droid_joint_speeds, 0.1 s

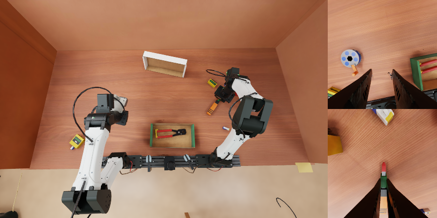R joints -12 118 81 -52 0 26, 368 -328 17, 0 0 -100, -62 -78 0, 11. L joints 0 63 52 -59 5 15, 235 239 148, 34 -9 -94, -25 -97 0, 42. Camera 39 25 878, 30 0 -95, -1 -100 0

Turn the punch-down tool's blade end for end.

[0.01, -0.20, 0.14, -0.23, -0.01, 0.01, 1.00, -0.02, -0.11, -0.22, 0.30, 0.28, 0.14, 0.56]
